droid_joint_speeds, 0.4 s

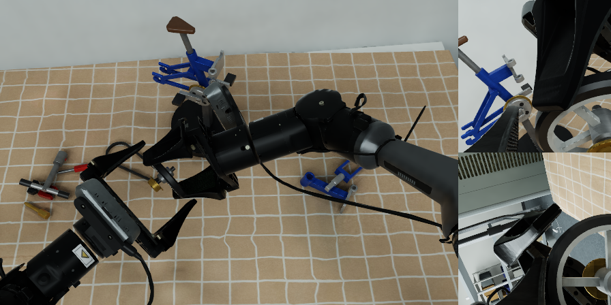R joints 28 108 -74 84 60 -11, 298 76 215, -7 94 -33, -19 -33 -92, 79. L joints -15 78 -22 40 -55 0, 290 83 217, 64 -76 -7, -71 -57 -41, 100. Camera 12 26 776, 48 -6 -88, -13 -99 0

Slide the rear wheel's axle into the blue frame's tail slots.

[0.00, 0.00, 0.00, 0.00, 0.00, 0.00, 0.61, 0.00, 0.02, 0.01, -0.02, -0.03, 0.01, 0.41]
